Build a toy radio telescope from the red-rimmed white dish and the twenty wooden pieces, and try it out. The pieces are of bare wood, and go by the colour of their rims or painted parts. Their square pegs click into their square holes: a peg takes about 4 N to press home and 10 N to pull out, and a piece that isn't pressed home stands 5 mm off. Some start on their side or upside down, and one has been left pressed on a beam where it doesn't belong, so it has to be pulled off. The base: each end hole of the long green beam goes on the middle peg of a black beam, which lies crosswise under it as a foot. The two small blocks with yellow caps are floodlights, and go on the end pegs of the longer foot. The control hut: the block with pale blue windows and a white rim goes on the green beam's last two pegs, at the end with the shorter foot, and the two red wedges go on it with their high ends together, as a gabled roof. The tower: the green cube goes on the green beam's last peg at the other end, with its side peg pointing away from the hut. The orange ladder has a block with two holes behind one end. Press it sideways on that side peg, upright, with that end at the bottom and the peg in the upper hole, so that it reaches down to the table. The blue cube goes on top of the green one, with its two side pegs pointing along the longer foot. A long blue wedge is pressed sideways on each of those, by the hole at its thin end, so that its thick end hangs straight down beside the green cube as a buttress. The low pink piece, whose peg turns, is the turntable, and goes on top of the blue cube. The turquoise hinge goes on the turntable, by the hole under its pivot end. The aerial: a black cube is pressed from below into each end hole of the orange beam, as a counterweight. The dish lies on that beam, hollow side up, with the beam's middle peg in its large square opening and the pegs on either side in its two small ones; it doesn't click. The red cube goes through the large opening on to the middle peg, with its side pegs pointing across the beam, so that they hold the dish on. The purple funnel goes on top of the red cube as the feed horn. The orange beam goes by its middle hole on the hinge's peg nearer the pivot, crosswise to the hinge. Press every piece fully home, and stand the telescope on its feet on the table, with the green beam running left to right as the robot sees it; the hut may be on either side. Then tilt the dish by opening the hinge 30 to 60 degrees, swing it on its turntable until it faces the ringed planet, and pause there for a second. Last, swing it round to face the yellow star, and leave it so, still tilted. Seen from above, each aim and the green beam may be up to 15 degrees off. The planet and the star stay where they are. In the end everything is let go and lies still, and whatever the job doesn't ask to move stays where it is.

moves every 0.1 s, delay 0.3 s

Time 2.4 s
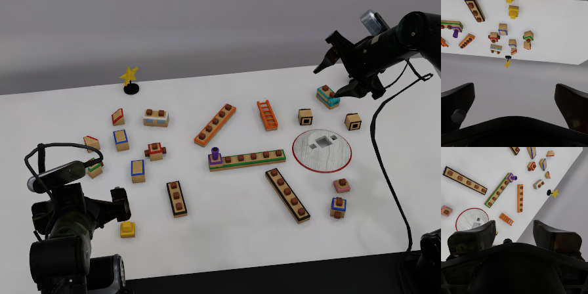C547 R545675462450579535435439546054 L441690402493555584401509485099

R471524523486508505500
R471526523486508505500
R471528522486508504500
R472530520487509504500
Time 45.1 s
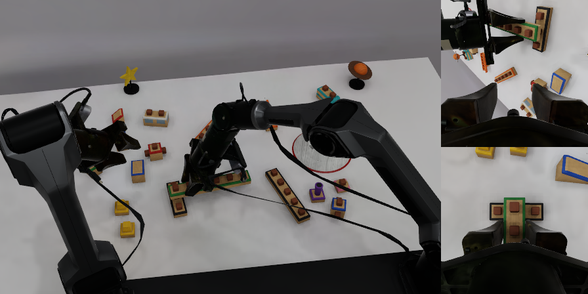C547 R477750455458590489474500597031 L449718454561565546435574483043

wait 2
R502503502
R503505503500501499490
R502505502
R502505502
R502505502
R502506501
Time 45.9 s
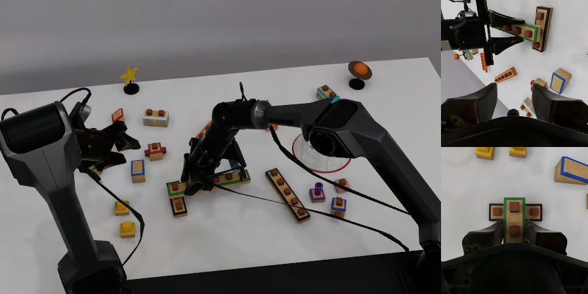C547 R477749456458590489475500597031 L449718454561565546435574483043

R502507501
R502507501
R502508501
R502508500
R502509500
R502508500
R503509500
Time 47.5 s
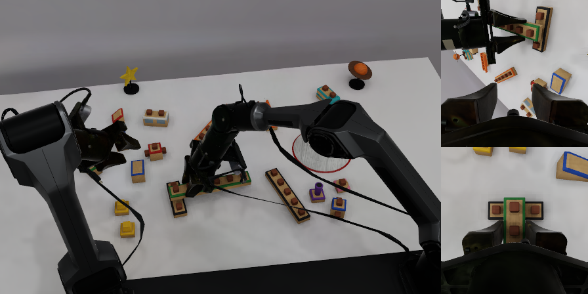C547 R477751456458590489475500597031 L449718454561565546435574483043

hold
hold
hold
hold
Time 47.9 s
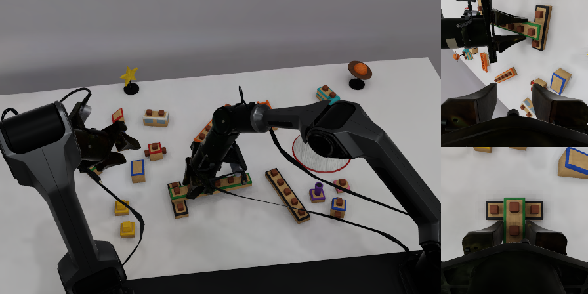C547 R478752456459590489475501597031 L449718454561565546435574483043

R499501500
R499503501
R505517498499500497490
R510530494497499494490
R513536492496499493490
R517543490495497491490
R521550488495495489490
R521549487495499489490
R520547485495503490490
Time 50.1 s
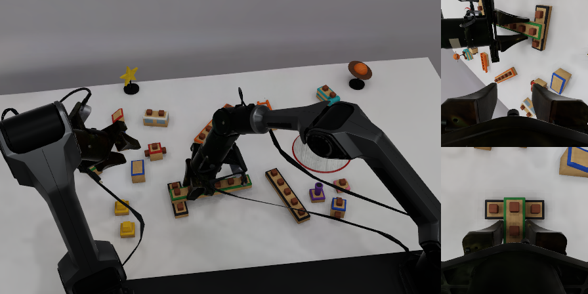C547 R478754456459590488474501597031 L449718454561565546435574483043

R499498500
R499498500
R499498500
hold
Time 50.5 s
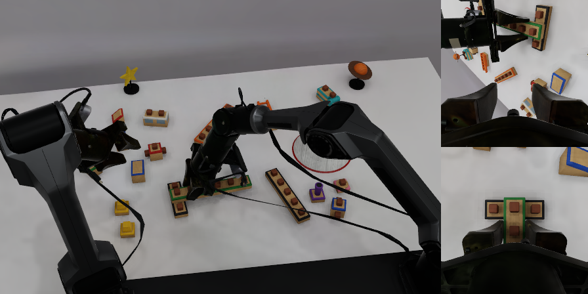C547 R478754456459590489475501597031 L449718454561565546435574483043

R503485498
R507472496500498500490
R519474491500495500490
R530483486500493500490
R541494482499491499490
R531500487499494500490
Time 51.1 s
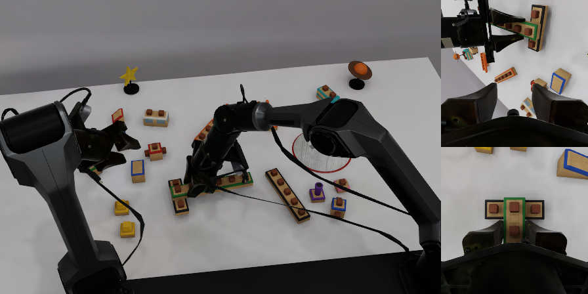C547 R479748455458590490474499597031 L449718454561565546435574483043

R528498489500494501490
R526496490501494502490
R527496489501494502490
R524497491500495501490
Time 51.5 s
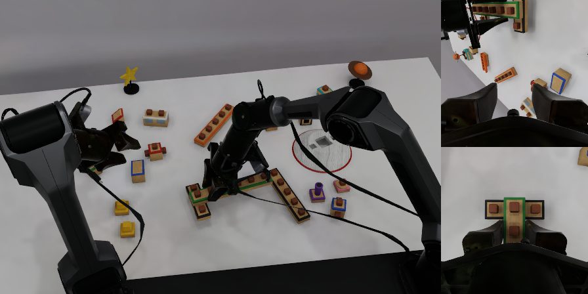C547 R492747449462591485466502594031 L449718454561565546435574483043

R518498494500497501490
R513502496
R509505498500498502490
R507506499
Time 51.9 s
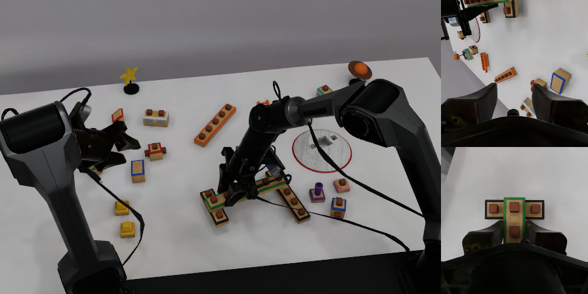C547 R500746444464591482460502591031 L449718454561565546435574483043

R506506500
R505506500
R505505499500499501490
R505505499
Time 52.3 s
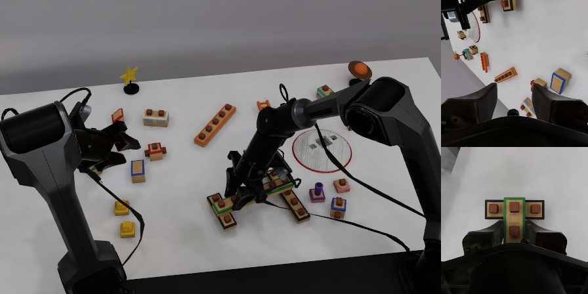C547 R503748443463591482458501591031 L449718454561565546435574483043

R504504500
R502502501
R500500502
R499499503
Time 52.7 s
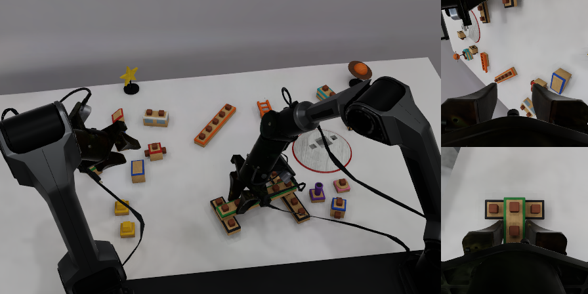C547 R505750442464591481456501590031 L449718454561565546435574483043

R499499502
R499499502
R499499502
hold
hold
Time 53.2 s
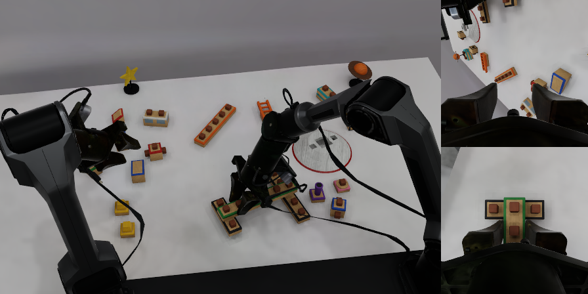C547 R505750442463591481456501590031 L449718454561565546435574483043

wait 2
R500501501
R500503502
R500503502
R500503501
R500504501
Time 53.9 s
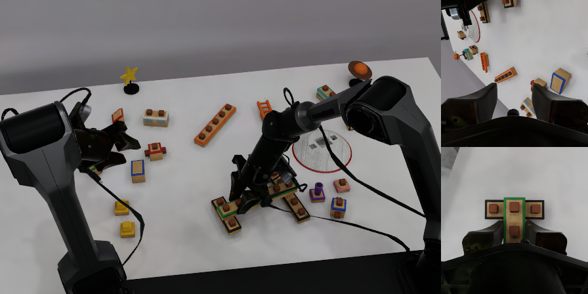C547 R505750443463591481457501590031 L449718454561565546435574483043

R500505500
R500505500
R500506500
R501507499
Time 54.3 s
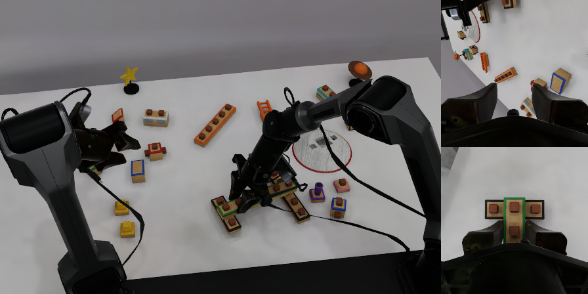C547 R505749443462591482457500590031 L449718454561565546435574483043

R501508499
R501508499
R502508498
R502507498
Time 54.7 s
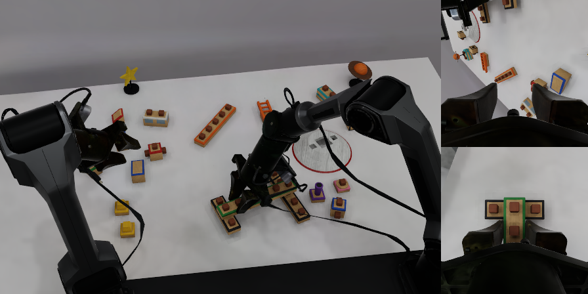C547 R505750443462591482457500590031 L449718454561565546435574483043

R502506498
R503506497
R503506497
R503506498
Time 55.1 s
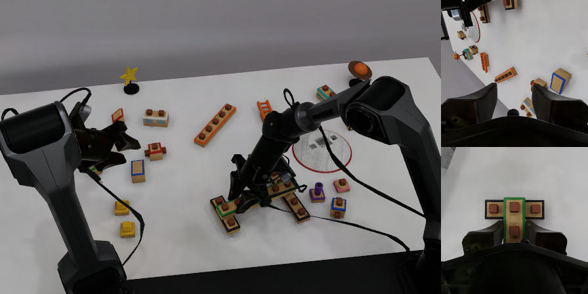C547 R505750443462591482457499590031 L449718454561565546435574483043

R502504498
R501502499
hold
hold
hold
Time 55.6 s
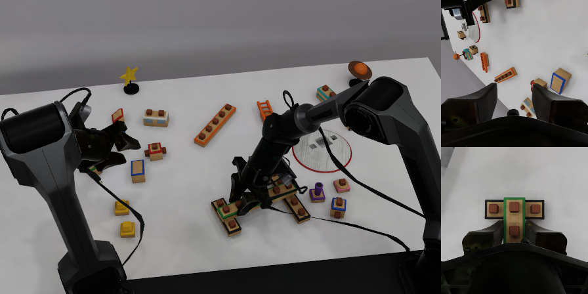C547 R506752443462591482457500590031 L449718454561565546435574483043

R499502500
R498505501
R502514497498500498490
R505521494497500497490
R508523490496499496490
R511525487495497495490
R509525491495501495490
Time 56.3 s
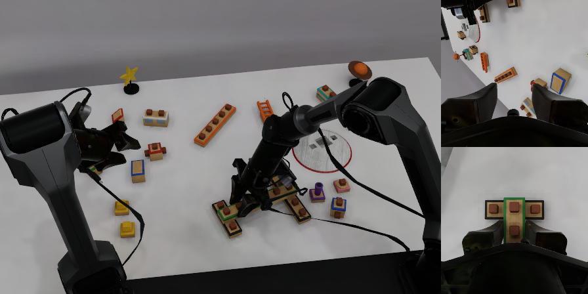C547 R506753443463591481457501590031 L449718454561565546435574483043

R507524495496504495490
R505516497498502496490
R502508499500500498490
R500502502501500499490
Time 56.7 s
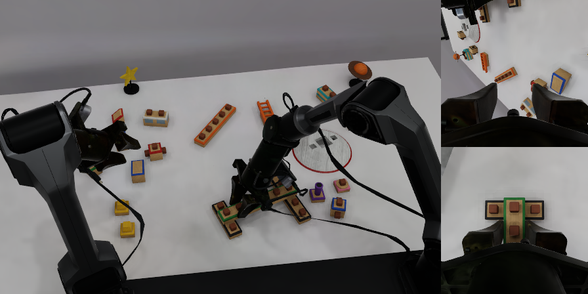C547 R506754443462590480457502590031 L449718454561565546435574483043

R498496504502500500490
R498497503
R498498502
R498498502
R498498502
R498498502
R499499502
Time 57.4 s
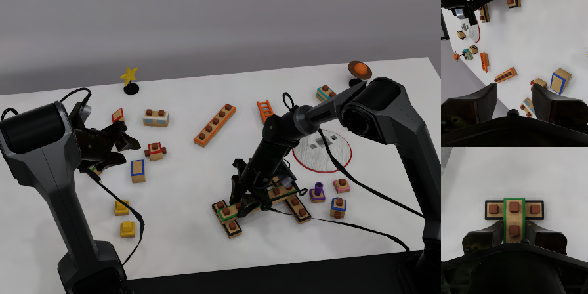C547 R506753443462591481457502590031 L449718454561565546435574483043

R499499502
R499499502
R499499502
R499499501
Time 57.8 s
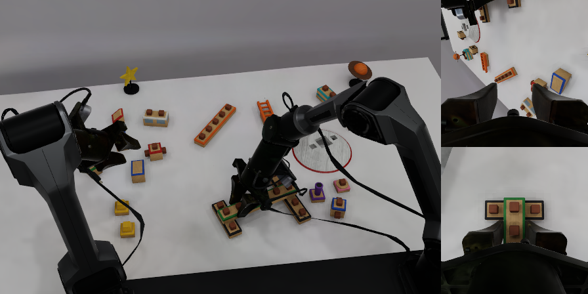C547 R506753443463591481457501590031 L449718454561565546435574483043

hold
hold
hold
hold
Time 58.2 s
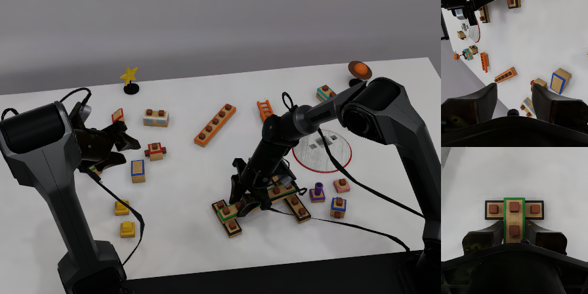C547 R506753444463591482457501590031 L449718454561565546435574483043

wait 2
R504511495498500498490
R509523490495501496490
R513526486494498497490
R517528481492496498490
R515529485490501495490
R512529490489506491490
R514532487493502487490
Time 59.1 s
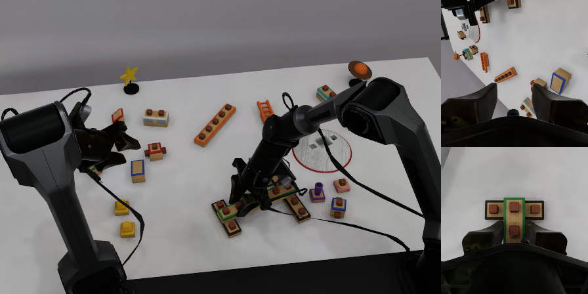C547 R505754444461590481457501590031 L449718454561565546435574483043

R519536482497496486490
R517534486500500490490
R513532490501505495490
R515531488497504495490
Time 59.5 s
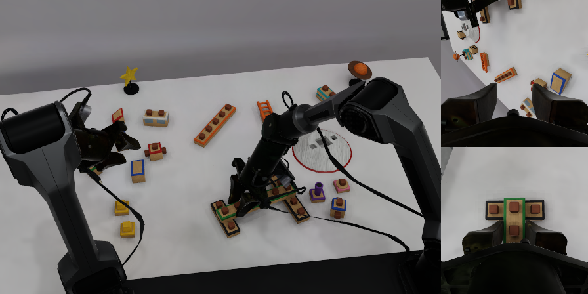C547 R505754444463591479457504590031 L449718454561565546435574483043

R516529485493500494490
R512520490495499496490
R507510495498499498490
R504502498500500499490
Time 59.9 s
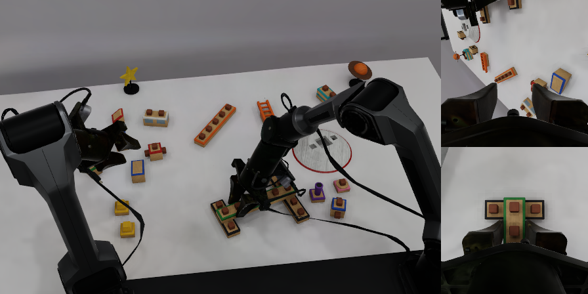C547 R505754444462591482458501591031 L449718454561565546435574483043

R501495500501499500490
R501496499
R501497499
R501497499
R501497499
R501497499
R501498499
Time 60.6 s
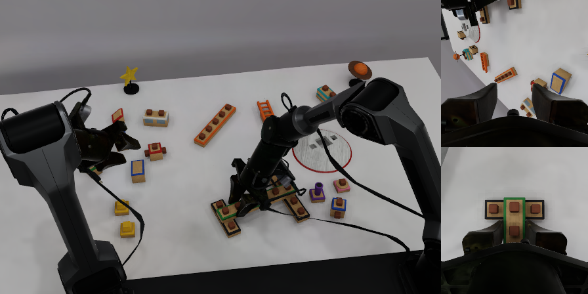C547 R505754444463591482457500590031 L449718454561565546435574483043

hold
hold
hold
hold
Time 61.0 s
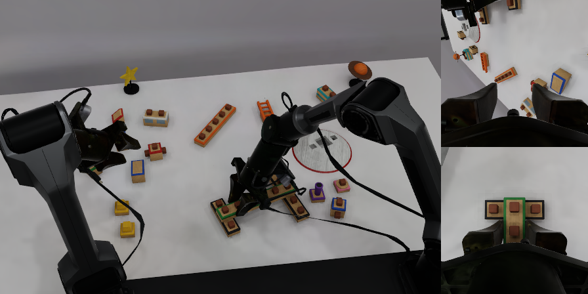C547 R505753444462591482457500590031 L449718454561565546435574483043

hold
hold
hold
hold
R497487502500502500490
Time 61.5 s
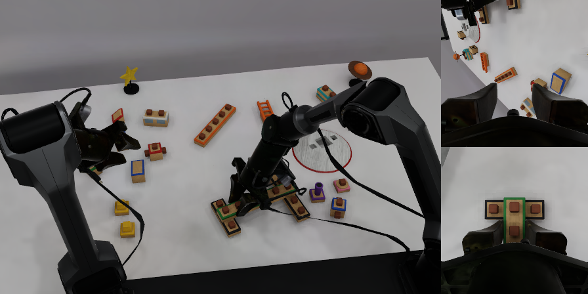C547 R505753444462591482457500590031 L449718454561565546435574483043

R495474503500503500490
R482476511500510501490
R470485516499516501490
R474494513499513501490
R476501512499513500490
R478505512499512500490
